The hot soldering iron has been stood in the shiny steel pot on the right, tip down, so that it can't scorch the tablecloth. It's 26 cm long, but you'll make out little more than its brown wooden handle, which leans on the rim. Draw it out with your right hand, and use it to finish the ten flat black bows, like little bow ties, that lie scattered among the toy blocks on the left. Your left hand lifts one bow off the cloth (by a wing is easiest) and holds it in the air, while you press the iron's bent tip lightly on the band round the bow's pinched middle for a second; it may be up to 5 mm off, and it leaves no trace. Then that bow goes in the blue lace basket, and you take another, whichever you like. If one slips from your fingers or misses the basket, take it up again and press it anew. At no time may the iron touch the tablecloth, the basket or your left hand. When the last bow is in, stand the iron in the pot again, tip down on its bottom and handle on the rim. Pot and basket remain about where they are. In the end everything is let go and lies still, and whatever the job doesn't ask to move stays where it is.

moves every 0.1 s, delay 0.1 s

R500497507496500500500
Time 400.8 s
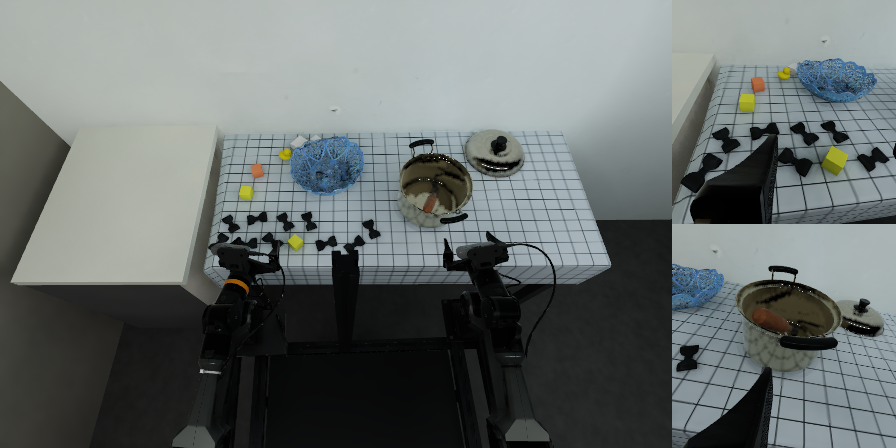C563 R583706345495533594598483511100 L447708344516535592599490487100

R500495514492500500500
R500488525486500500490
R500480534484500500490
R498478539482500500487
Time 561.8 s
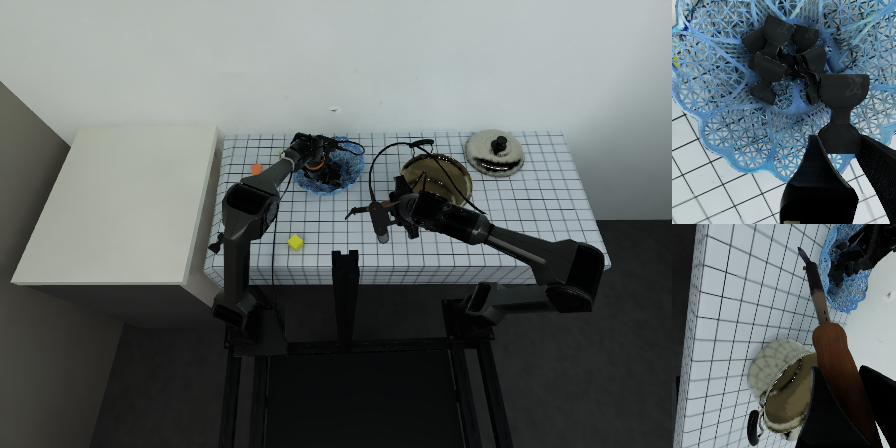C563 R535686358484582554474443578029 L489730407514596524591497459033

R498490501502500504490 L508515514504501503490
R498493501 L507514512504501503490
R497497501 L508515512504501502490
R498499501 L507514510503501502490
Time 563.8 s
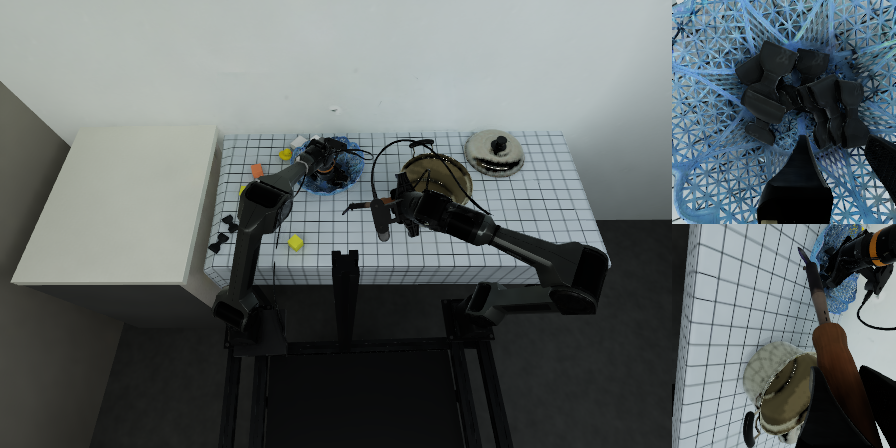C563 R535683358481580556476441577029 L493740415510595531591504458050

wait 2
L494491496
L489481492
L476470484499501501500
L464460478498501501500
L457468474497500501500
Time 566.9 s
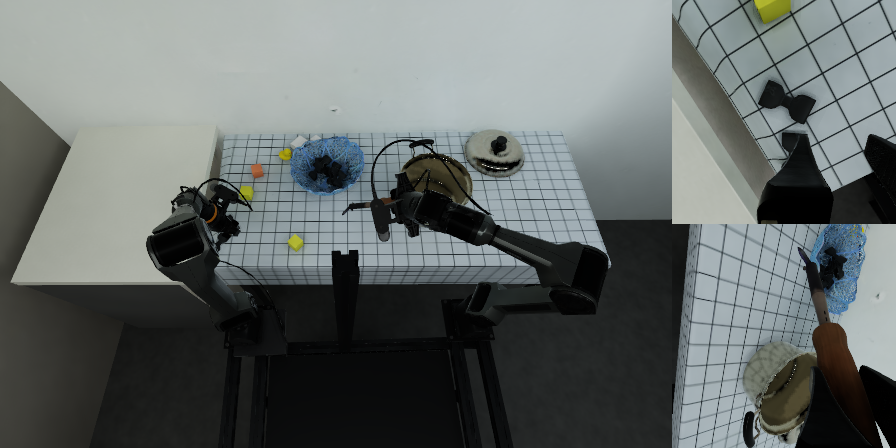C563 R535683358481580556476441577029 L413734365510597521587502451050

L484506481
L486507482497500498500
L487507483497500498500
L490507484497499497500
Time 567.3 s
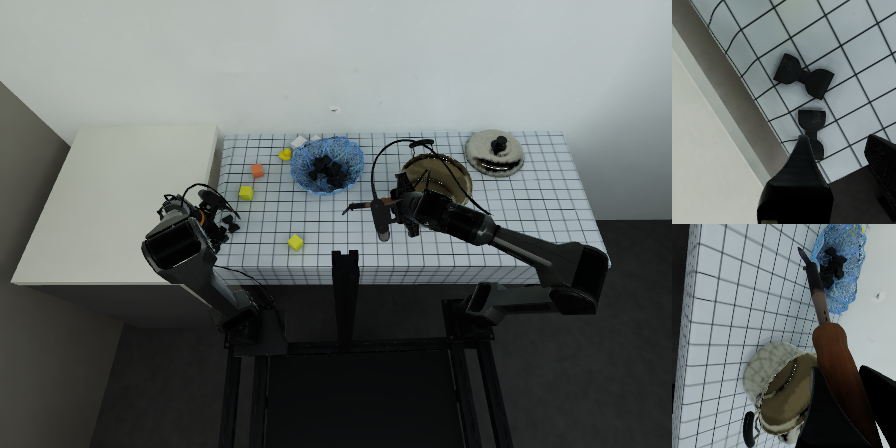C563 R535683358481580556476441577029 L407735361509597521586503450050

L493506486497499497500
L497505488497499497500
L498505489497499497500
L497504489498499497500
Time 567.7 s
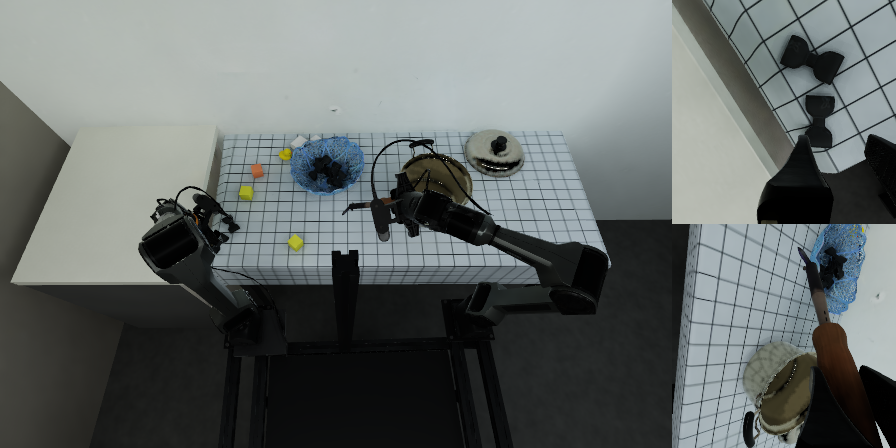C563 R535683358481580556476441577029 L404736359509598520586503450050

L497504488498500497500
L497504489498500497500
L499504490498499497500
L502504492497499497500
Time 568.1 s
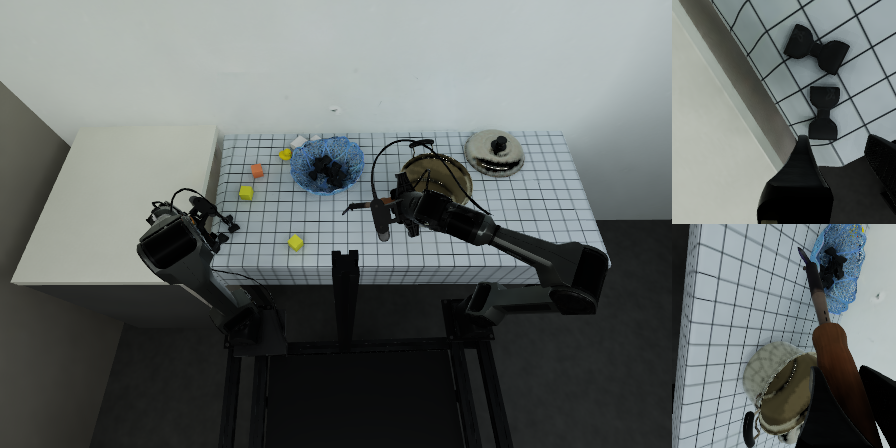C563 R535683358481580556476441577029 L401736357508598520586503449050

L503503493498499497500
L504503494498499497500
L504503494498499497500
L504503494498499497500
L504503495498499497500
L503502496
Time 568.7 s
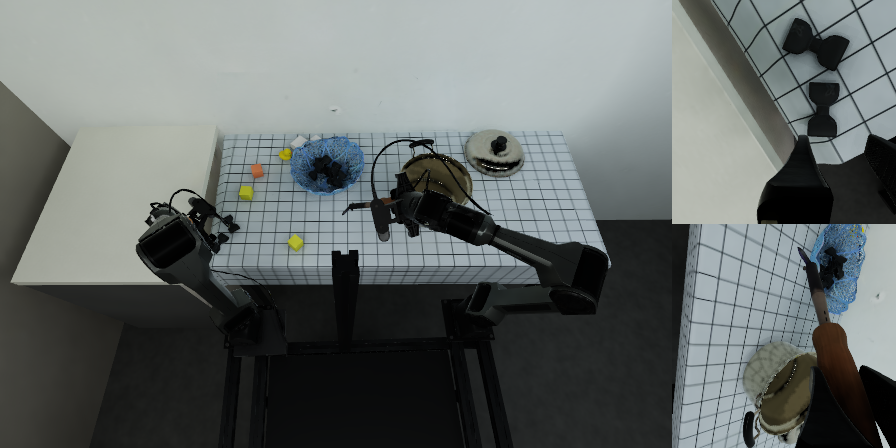C563 R535683358481580556476441577029 L401737357510598519586502449050

L502501497
L501501498
hold
hold
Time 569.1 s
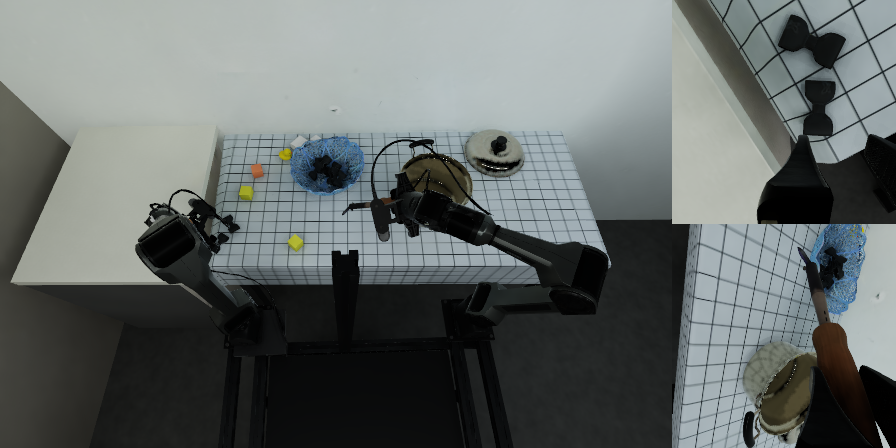C563 R535683358481580556476441577029 L402737356511598518586500450050

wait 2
L498510501
L496518502501500501500
L495521503
L494519504502499503500
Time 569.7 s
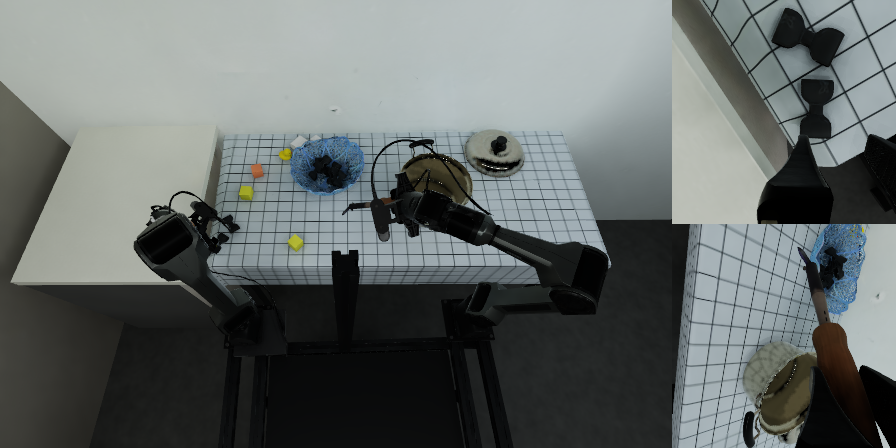C563 R535683358481580556476441577029 L403742355513598517586498449050

L494515504501499503500
L495513503
L496511503
L497510503
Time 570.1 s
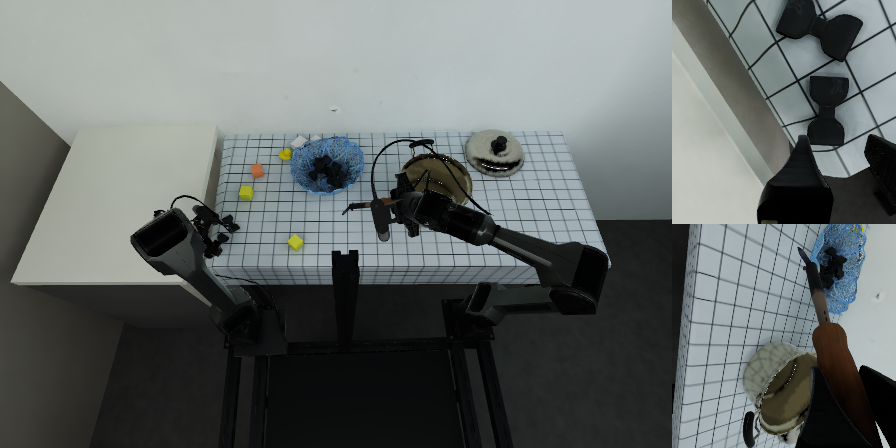C563 R535683358481580556476441577029 L402746355512598517587499450050

L497509503
L497507502
L498506502
L498504502
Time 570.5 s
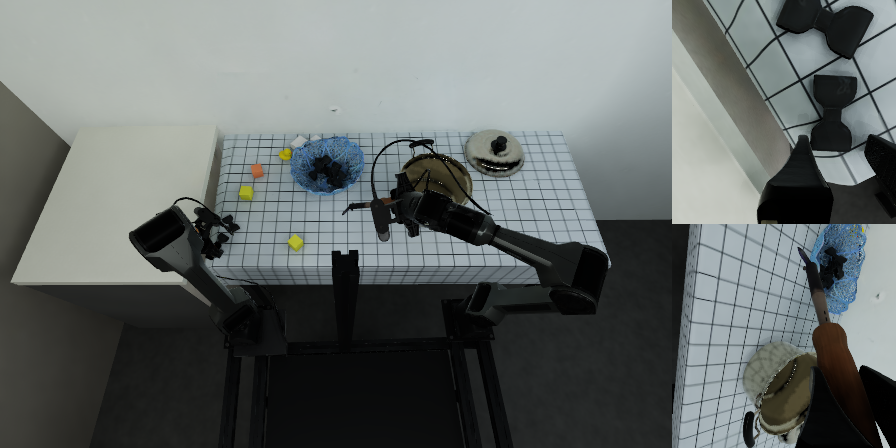C563 R535683358481580556476441577029 L402749356511598518587499450050

L498503502
L498501502
L498501502
L498500502501501502496
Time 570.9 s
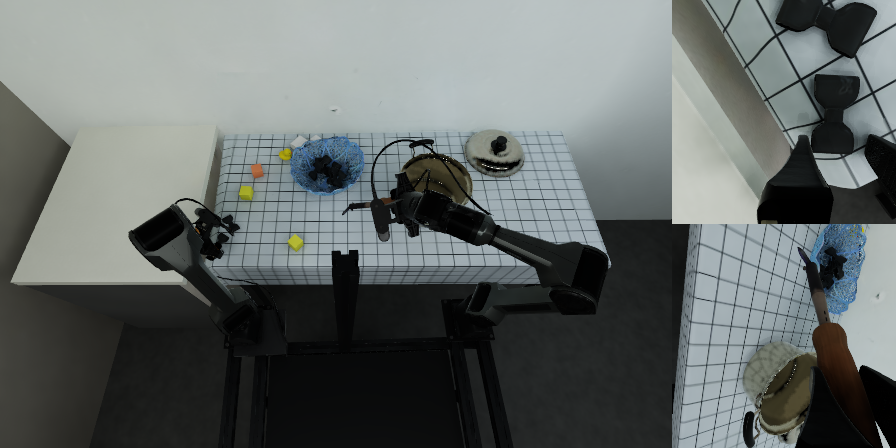C563 R535683358481580556476441577029 L402750356511598518587499450050

L498500502
L498500502501500501494
hold
L499500501500500500495
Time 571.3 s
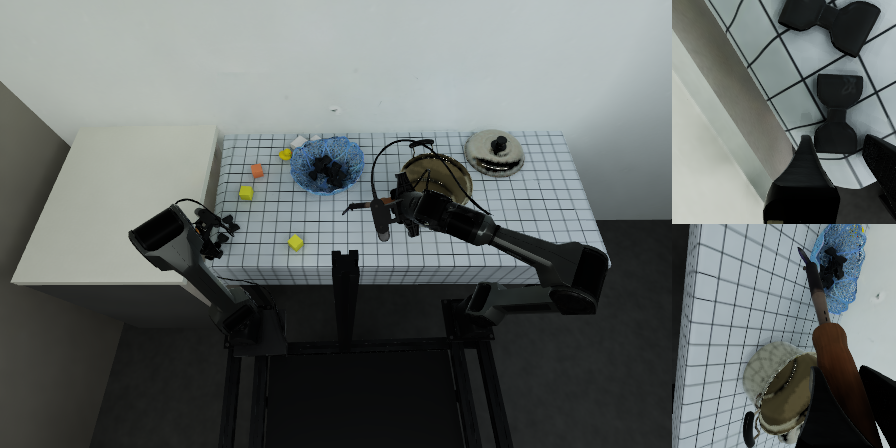C563 R535683358481580556476441577029 L401750356510598518587500450045

hold
L500500500500500500460
L499499501500500501460
L499499500500500500468
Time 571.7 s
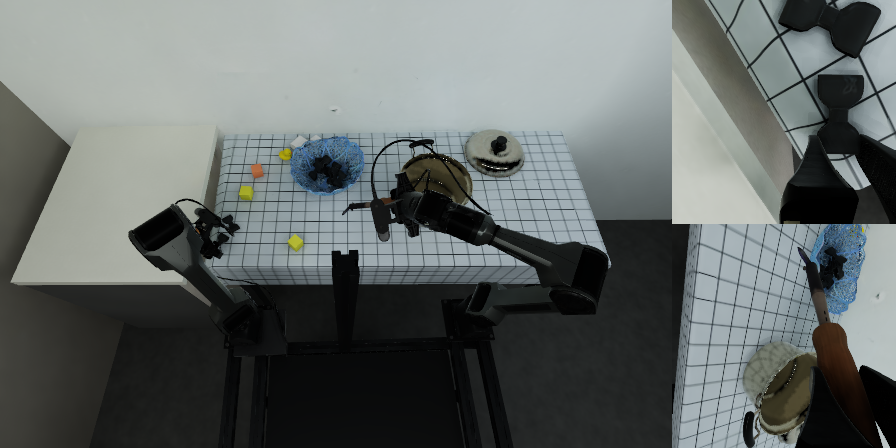C563 R535683358481580556476441577029 L401750356510598518587500450033

L499500500500500500468
L500500500500501500468
L499499501
L501487501
L502475502500500500490
L511465504499499499490
L521461507497498497490
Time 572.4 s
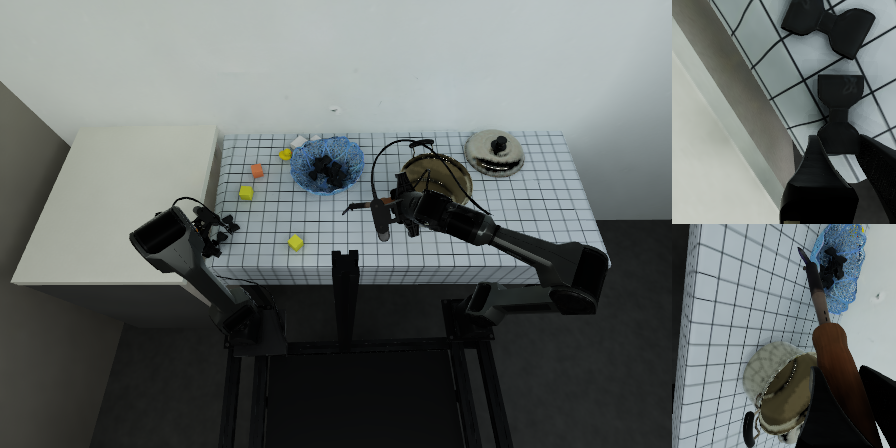C563 R535683358481580556476441577029 L401746356510598518587501450033

L528462508496498496490
L534471510496498496490
L539479511496498496490
L542484512497497496490
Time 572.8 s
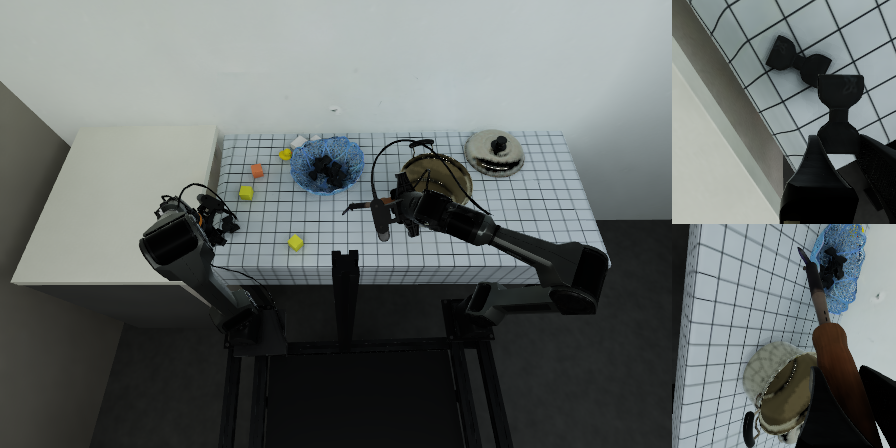C563 R535683358481580556476441577029 L409736359513598515587496451033

L531488509498498497490
L531489510498498497490
L534490511498498498490
L541489513497498497490
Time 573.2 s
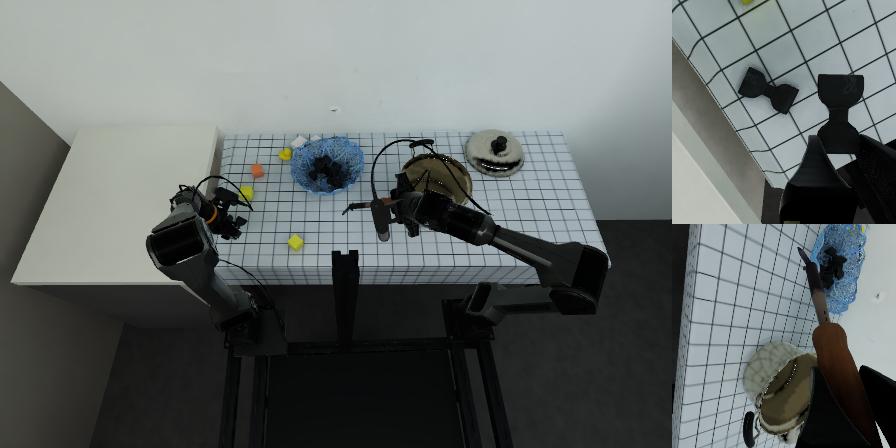C563 R535683358481580556476441577029 L422733363516598511588491454033

L531490510498498498490
L531490510498498498490
L535490511498498497490
L541490513497498497490
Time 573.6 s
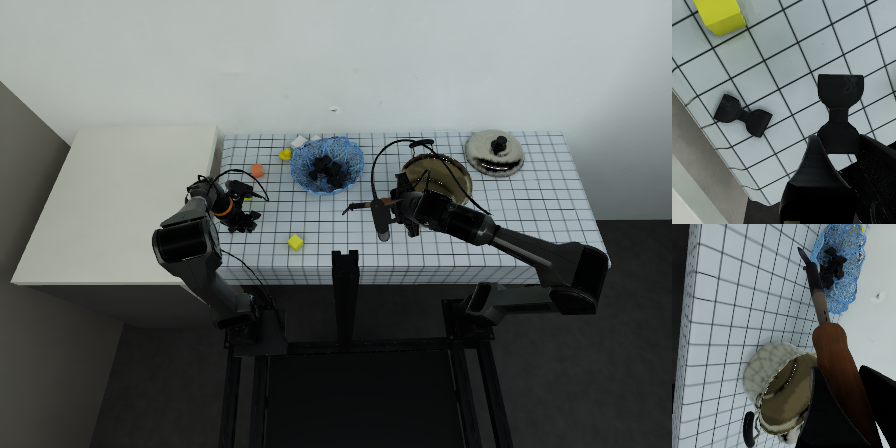C563 R535683358481580556476441577029 L433731367518598510589489455033

L531493509497498497490
R496499506 L532494509497498497490
R493498512500498500490 L535494509497498497490
R489497517 L542492512496498497490
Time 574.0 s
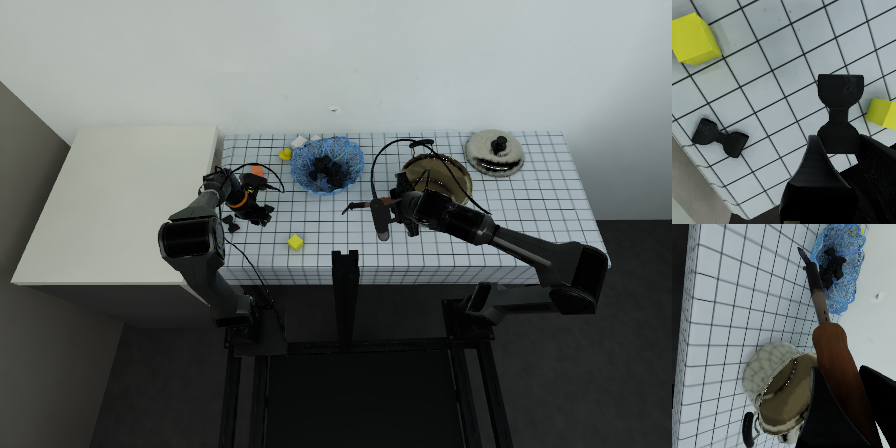C563 R534682359481580556476440577029 L442729371520598508589486457033

R492499514 L532494509497498497490
R489499519500498500490 L533493508497497497490
R485498526500497501490 L536493509496497497490
R480496533500496501490 L543492512496497496490
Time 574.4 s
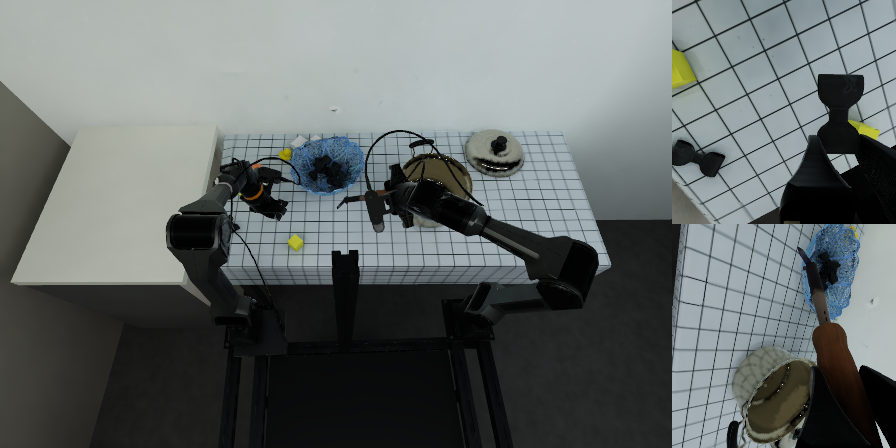C563 R531682365479580556474440576029 L453727374521597506589483459033

R484497525500497501490 L533494508497498497490
R483498525500497501490 L532494508497498497490
R482499525500497501490 L532493508497498497490
R481499527500497501490 L533493508496498497490
